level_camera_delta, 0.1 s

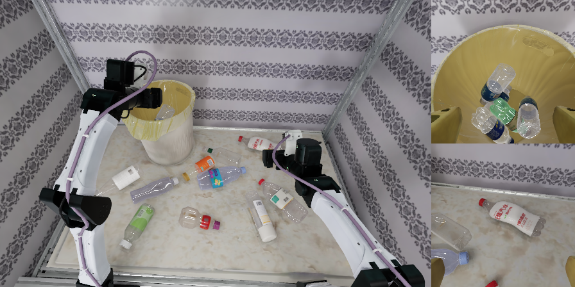R 238 603 480, -9 48 87, 99 -1 11, 92. L -233 464 609, 8 55 83, 100 0 -9, 73. Camera 848, 1 76 65, 100 -1 0

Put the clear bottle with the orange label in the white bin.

R500500500500500500501 L493539474479506504501
